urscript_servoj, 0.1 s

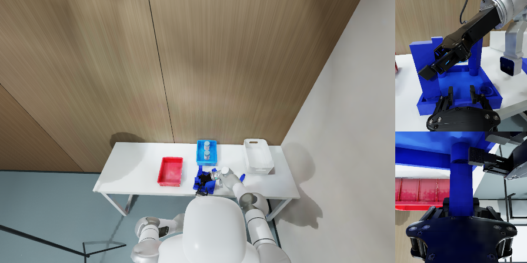R joints 72 -2 -117 -14 -105 14 -62, 540 73 94, -1 82 -57, -100 -2 0, 31. L joints -39 13 102 -56 -52 -44 47, 512 26 38, 97 -25 -3, -25 -97 2, 35. Camera -64 29 1269, 69 4 -72, 5 -100 -1
servoj([1.2525, -0.0262, -2.0359, -0.2479, -1.8239, 0.2357, -1.0776]) # right
rq_move(145) # right
servoj([-0.6832, 0.2303, 1.7747, -0.9804, -0.9086, -0.7742, 0.8250]) # left
rq_move(130) # left

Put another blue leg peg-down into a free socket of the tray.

servoj([1.2534, -0.0258, -2.0364, -0.2495, -1.8243, 0.2342, -1.0770]) # right
rq_move(255) # right
servoj([-0.6683, 0.2343, 1.7796, -0.9743, -0.9256, -0.7578, 0.8204]) # left
rq_move(133) # left
